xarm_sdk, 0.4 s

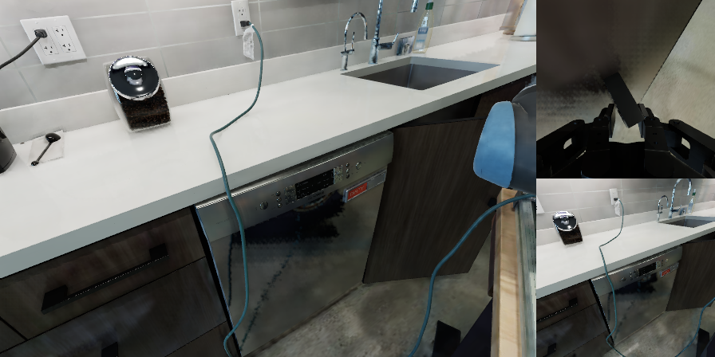R 41 -597 -223, 9 -49 -86, -98 -18 0, 26. Camera 236 441 285, 53 -65 -55, -81 -59 -9
arm.set_servo_cartesian([41.1, -597.0, -222.7, 179.7, -30.2, -79.2])
arm.set_gripper_position(259)

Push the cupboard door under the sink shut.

arm.set_servo_cartesian([61.2, -619.6, -224.9, 179.5, -34.0, -78.7])
arm.set_gripper_position(258)
